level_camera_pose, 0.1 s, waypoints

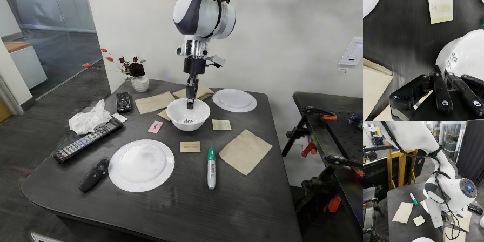R 40 387 571, -6 92 -38, -19 -39 -90, 7. Camera 441, 1 63 78, 100 -2 0
R510597393494592462481461410007

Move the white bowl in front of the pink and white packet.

R508594392492591459483458411000
